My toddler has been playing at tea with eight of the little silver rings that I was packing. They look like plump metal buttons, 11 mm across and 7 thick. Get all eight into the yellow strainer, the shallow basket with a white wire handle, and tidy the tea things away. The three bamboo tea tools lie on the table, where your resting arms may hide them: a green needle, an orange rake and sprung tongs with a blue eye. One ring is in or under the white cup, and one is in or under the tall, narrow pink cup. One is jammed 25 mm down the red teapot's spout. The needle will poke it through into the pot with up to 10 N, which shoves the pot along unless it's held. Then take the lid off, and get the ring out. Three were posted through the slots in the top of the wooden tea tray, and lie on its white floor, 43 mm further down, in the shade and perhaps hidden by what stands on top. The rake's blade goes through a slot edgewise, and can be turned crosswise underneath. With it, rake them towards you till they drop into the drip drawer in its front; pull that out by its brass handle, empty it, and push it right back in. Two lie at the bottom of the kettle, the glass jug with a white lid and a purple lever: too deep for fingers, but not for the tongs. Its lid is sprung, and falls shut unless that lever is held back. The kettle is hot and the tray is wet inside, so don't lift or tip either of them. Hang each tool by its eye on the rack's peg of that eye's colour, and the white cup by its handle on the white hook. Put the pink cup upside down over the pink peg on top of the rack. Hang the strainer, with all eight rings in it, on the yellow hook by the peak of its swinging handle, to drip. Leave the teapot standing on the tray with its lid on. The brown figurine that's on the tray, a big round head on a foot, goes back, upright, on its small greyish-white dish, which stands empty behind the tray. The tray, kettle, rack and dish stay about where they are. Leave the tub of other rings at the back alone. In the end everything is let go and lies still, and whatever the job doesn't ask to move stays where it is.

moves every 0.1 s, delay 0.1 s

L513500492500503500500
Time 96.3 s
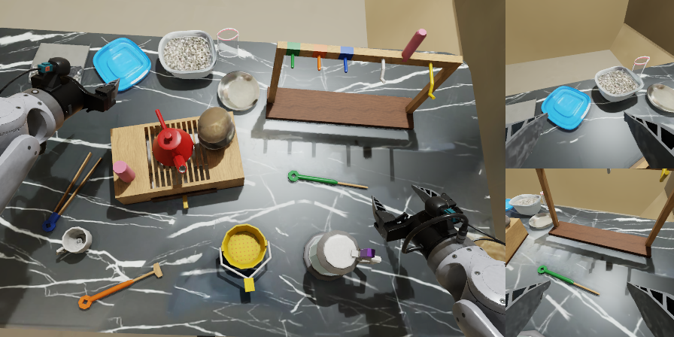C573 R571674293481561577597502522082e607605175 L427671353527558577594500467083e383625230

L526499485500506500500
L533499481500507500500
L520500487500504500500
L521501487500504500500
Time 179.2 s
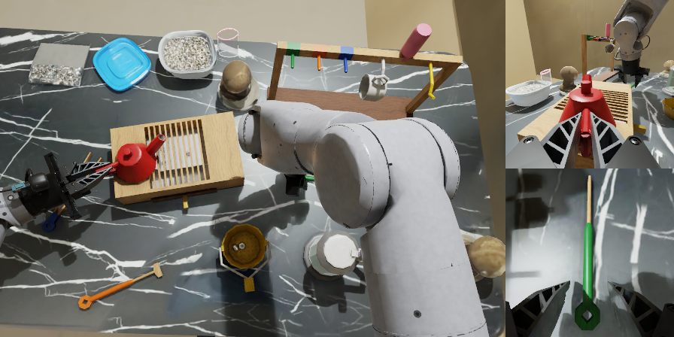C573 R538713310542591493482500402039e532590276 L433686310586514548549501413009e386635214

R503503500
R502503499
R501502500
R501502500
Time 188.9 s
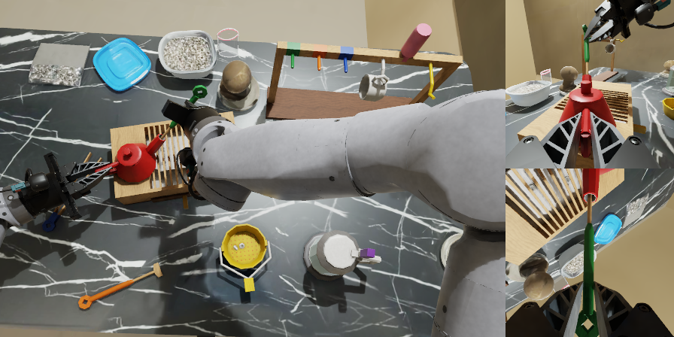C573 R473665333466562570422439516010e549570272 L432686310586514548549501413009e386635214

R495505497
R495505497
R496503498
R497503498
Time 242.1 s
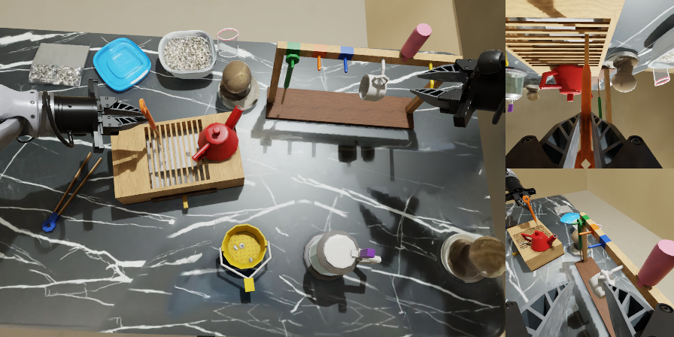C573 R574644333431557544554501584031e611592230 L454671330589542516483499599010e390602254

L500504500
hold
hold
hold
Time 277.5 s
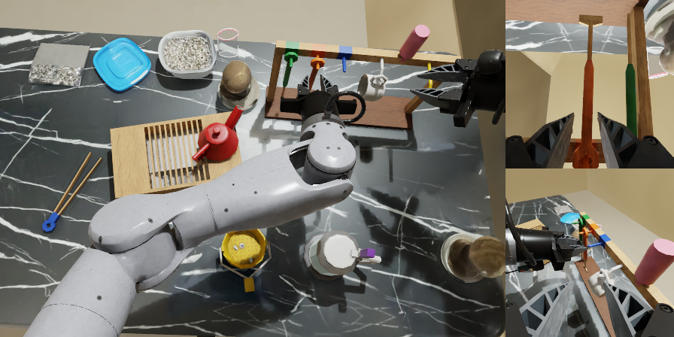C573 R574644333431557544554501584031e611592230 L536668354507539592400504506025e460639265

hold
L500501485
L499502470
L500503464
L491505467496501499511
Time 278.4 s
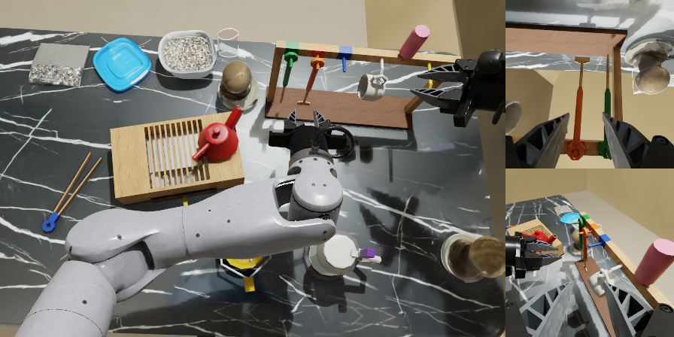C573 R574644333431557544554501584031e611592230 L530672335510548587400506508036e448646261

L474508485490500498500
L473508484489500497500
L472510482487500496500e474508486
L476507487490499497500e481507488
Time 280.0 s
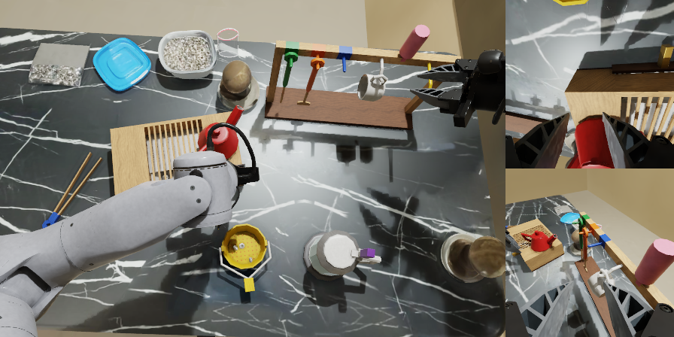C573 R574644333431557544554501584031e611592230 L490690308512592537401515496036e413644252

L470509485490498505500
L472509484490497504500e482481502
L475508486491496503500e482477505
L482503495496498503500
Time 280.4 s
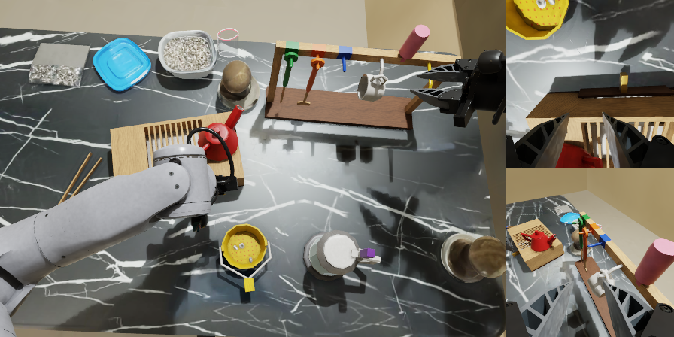C573 R574644333431557544554501584031e611592230 L479694301506597522401508492036e406638253

L486503496496498502500
L487504493495498502500
L486504495496498503500e491481507
L490504495496498502500e491478509
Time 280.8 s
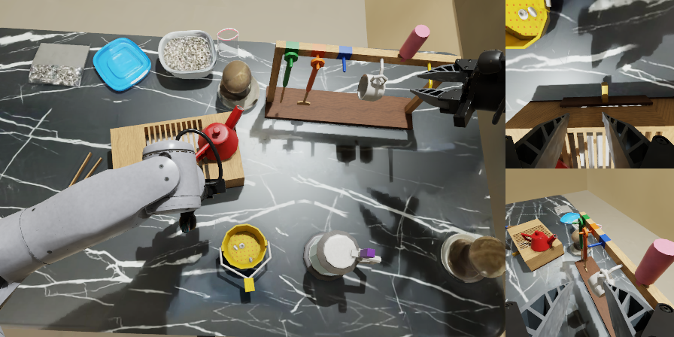C573 R574644333431557544554501584031e611592230 L473696297503599515401504489036e402634253

L488501500498498502500
L491501499498498501500
L493502498
L493502498498499502500e496482508
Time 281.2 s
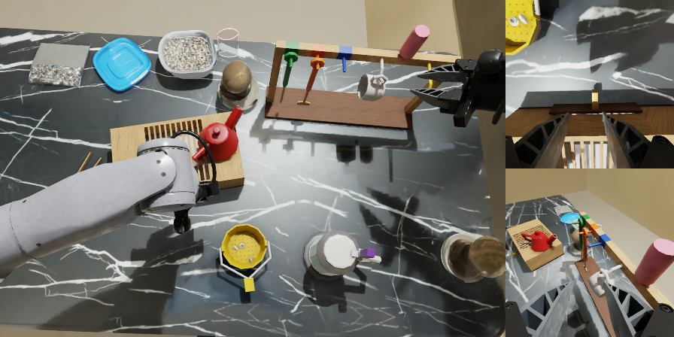C573 R574644333431557544554501584031e611592230 L470697296501599511401502487036e400628255

L493503496497499502500e496479510
L492499502
L496499502
L499499502
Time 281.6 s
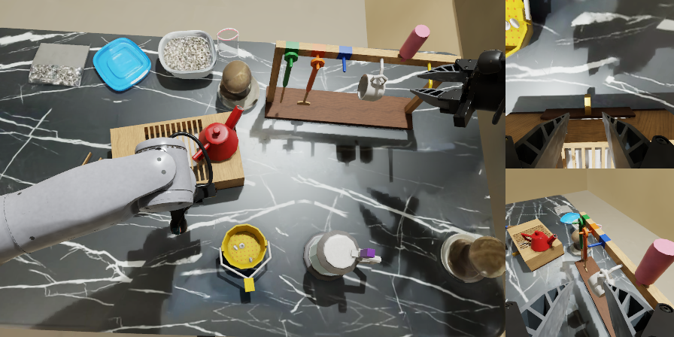C573 R574644333431557544554501584031e611592230 L468698295499600508401500486036e399624257

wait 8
L500511501500499500500
L500521501500498500500
L500518498
L501515498e502494506
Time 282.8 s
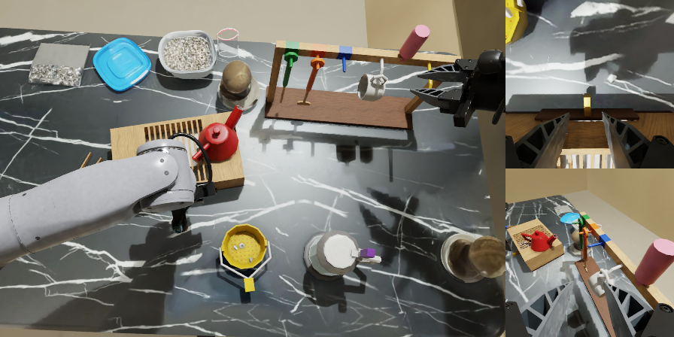C573 R574644333431557544554501584031e611592230 L468702296499600509401500484036e400624257

L501515500500499500500e502492507
L498514501
L500508501
L500507500
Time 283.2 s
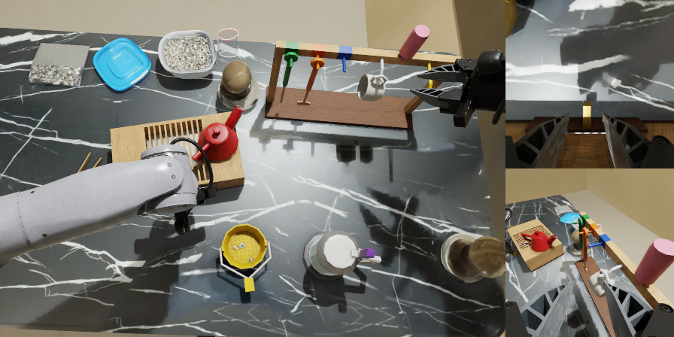C573 R574644333431557544554501584031e611592230 L468707296498600509402500483036e401623259

L501508499
L500509498e501495504
L501508499e502494505
L499506502
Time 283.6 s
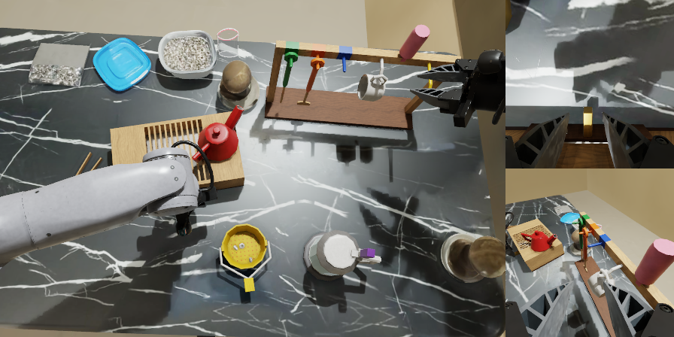C573 R574644333431557544554501584031e611592230 L468711296499600508402500483036e401623260

L500507501
L500505500
L501503498500501500465
L501501499500501500465
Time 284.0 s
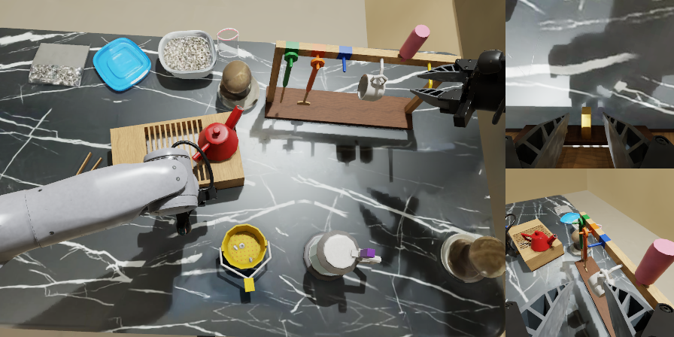C573 R574644333431557544554501584031e611592230 L467712297498600509402500483029e402623260

L501501498500500500479
L502501498500500500492
L502500498500501500492
L501500498500501500492
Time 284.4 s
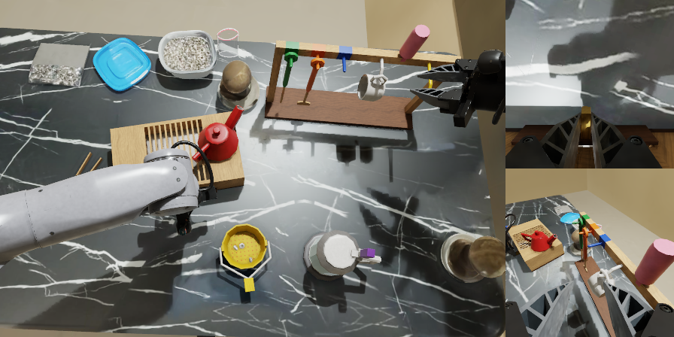C573 R574644333431557544554501584031e611592230 L467713297498600509402500482010e402623260

L501501498
L501501498
L501500498
L501500498
L501500498
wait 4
L502500492
L503499485
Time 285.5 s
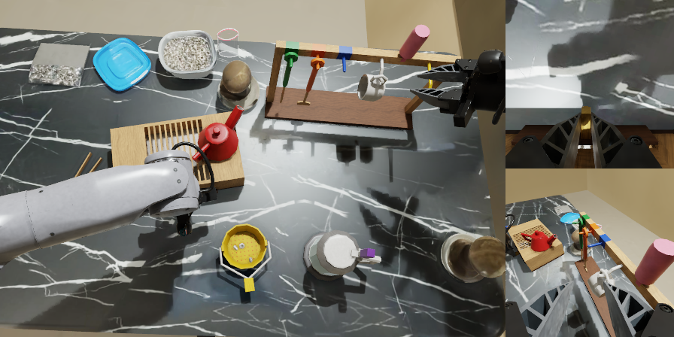C573 R574644333431557544554501584031e611592230 L468713296498600509401500483010e402623260

L504500479
L504500479
L504500478
L504500478e497495500
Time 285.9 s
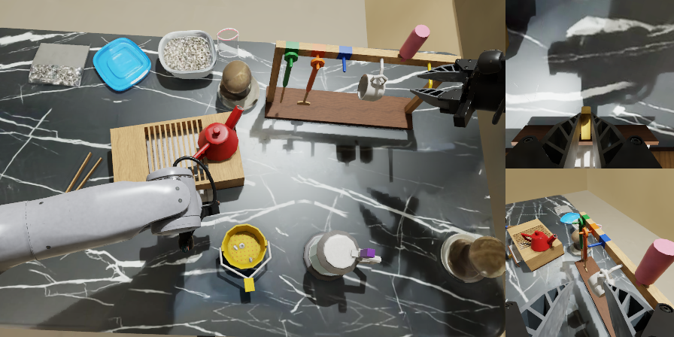C573 R574644333431557544554501584031e611592230 L469712289498600509401500483010e401624259

L502500486e499493503
L502499490
L502499489
L503499487
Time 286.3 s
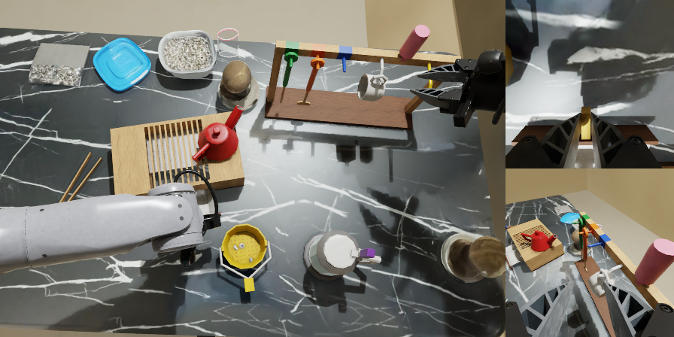C573 R574644333431557544554501584031e611592230 L470712282498600509401500483010e400623259

L501500492
L501500494
L501500494e500494504
L502500492e500493505
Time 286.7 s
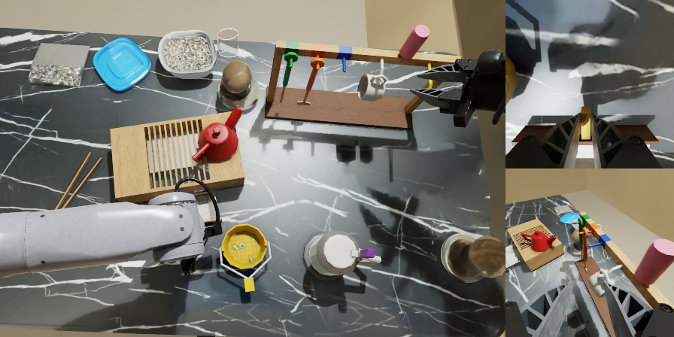C573 R574644333431557544554501584031e611592230 L470712278498600509401500483010e400623258

L502499494
L503499493
L503499494
L501500497
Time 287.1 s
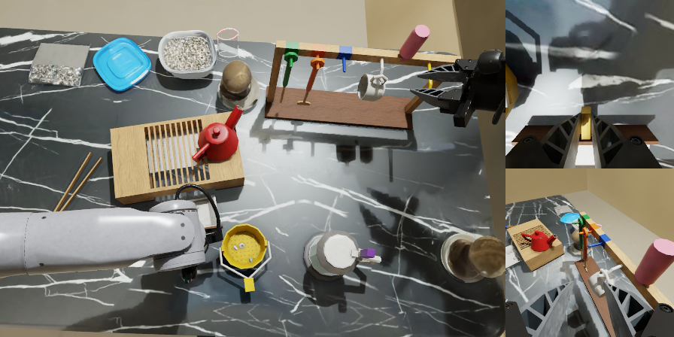C573 R574644333431557544554501584031e611592230 L471712275498600509401500483010e400621259

hold
hold
hold
L503480496499500499492
L505460492
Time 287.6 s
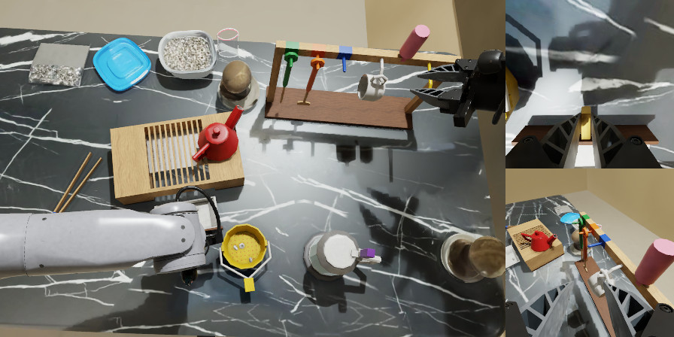C573 R574644333431557544554501584031e611592230 L471711274498600508401499483010e400621259

L516460496500497495492
L524472497499495493492
L530482496498493492492e510491514
L536486496498493491492e514492517
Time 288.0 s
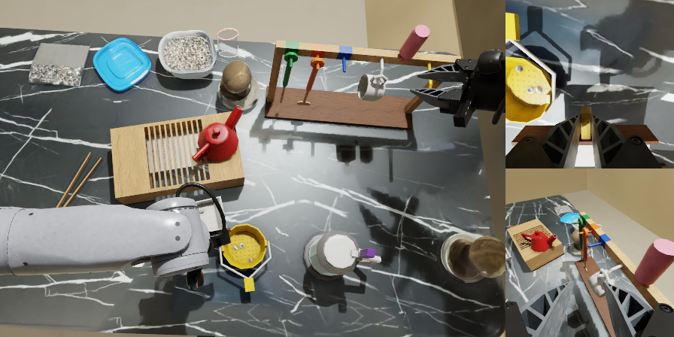C573 R574644333431557544554501584031e611592230 L478698270504600505403505477010e400618261

L535487498498494492492
L535488497497493492492
L536488498497492491492
L537488496497493491492
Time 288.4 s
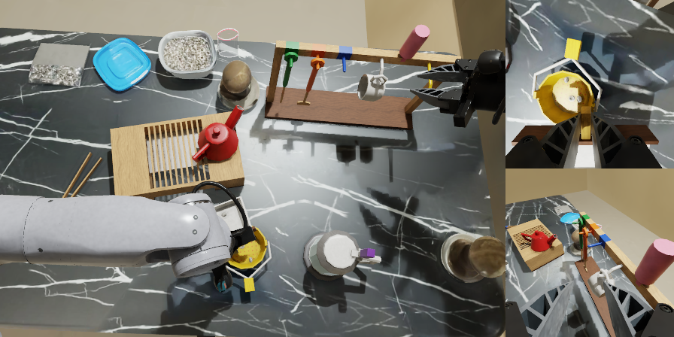C573 R574644333431557544554501584031e611592230 L490694268514599502406514468010e405617265

L523493498499496494492e509499507
L523493498498495494492e509499507
L528490498497493493492
L536488497497493491492
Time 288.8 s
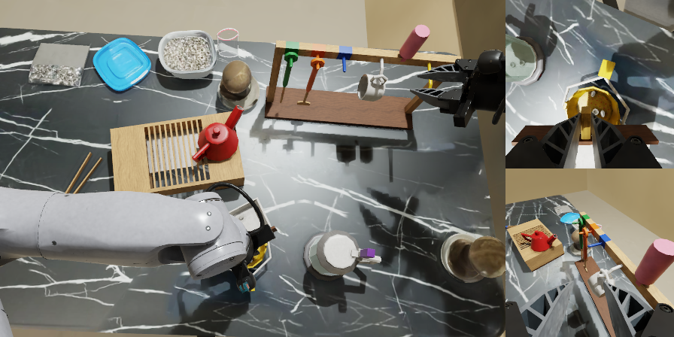C573 R574644333431557544554501584031e611592230 L502690266525597499412523458010e409619268

L522493498499496495492
L523493497498496495492
L530490496497493492492
L537488496497492490492
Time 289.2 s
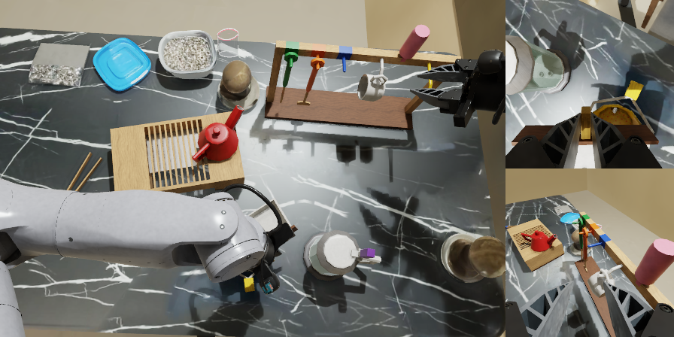C573 R574644333431557544554501584031e611592230 L513686264534594498418529450010e414622269

L522493497498496494492
L515495498498497492492
L515494499497495488492
L508496498497497490492
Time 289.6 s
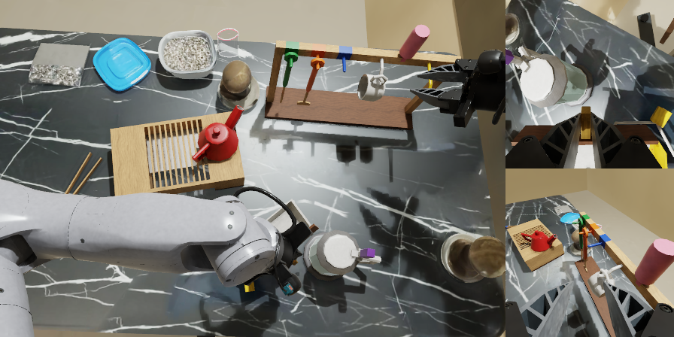C573 R574644333431557544554501584031e611592230 L523683263546589498426537443010e416627268

L502498499498499495492
L500499500499499496492
L500498500499499496492
L496499500498499492492
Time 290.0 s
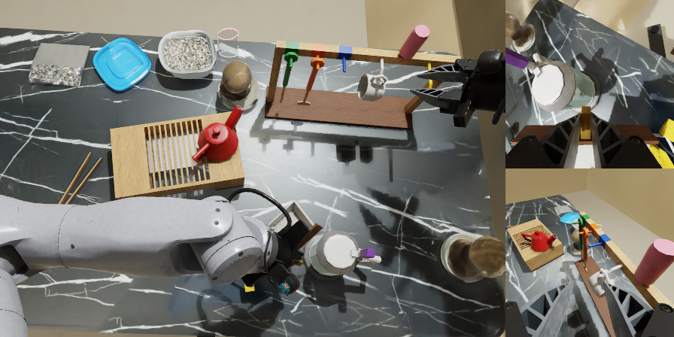C573 R574644333431557544554501584031e611592230 L524682263553584496431541440010e412630263

L495498502498500486492
L489501502497499484492
L487501502497498483492
L485501502496498483492
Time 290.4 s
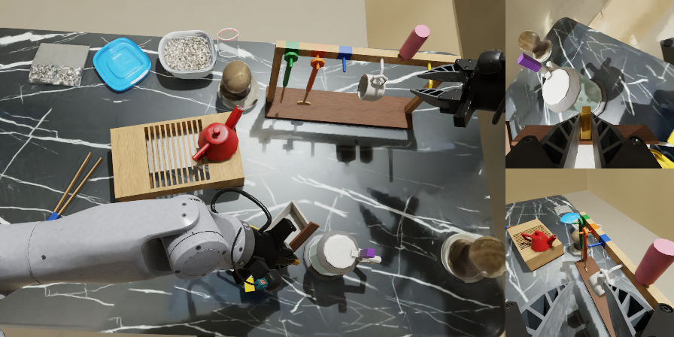C573 R574644333431557544554501584031e611592230 L523681263567574493438551440010e403631256

L485501503496499483492
L483502505497499483492
L482502505496498483492
L481501505496498484492
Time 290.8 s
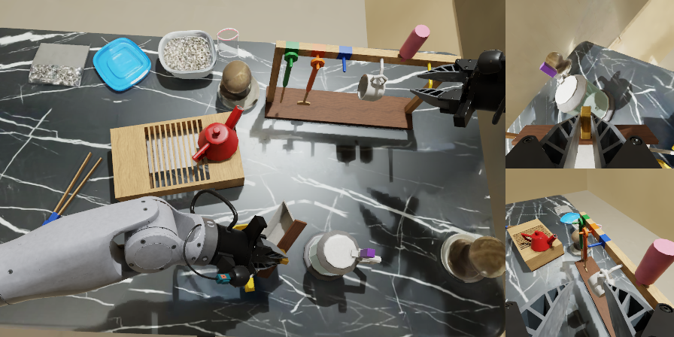C573 R574644333431557544554501584031e611592230 L518680263586549489456563436010e391629243

L481500505497499484492
L481499505497499483492
L481499506496498483492
L488502504497498491492
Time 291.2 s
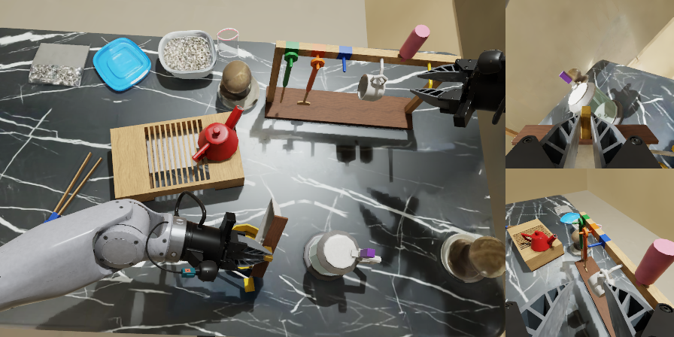C573 R574644333431557544554501584031e611592230 L512678264595527487471569433010e388628237

L489502504498499492492
L489496503499500488492
L489500504498499490492
L495500503498499494492
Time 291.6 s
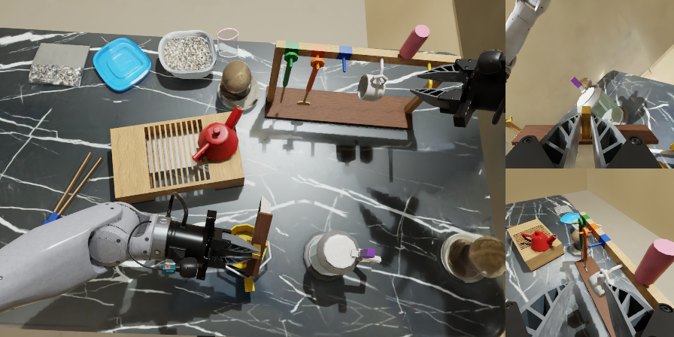C573 R574644333431557544554501584031e611592230 L506677266599509487485570430010e388630235

L496499503499499495492
L494497503499500493492
L493499503499500493492
L493499503499499493492
